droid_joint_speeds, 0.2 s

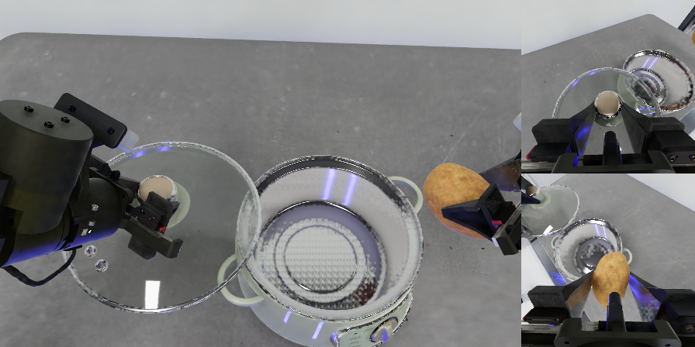R joints -6 82 81 -66 -33 -46, 325 -245 231, 36 50 -79, 73 -68 -9, 59. L joints -34 74 65 -35 -5 -3, 314 97 216, 61 -34 -72, -50 -87 -1, 44. Camera 75 -35 606, 58 3 -81, 5 -100 0

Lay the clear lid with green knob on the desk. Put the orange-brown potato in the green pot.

[1.22, -0.38, -0.49, 0.81, 1.01, 1.52, 0.59, 0.62, -0.52, -0.58, 0.08, 0.08, 0.04, 0.75]
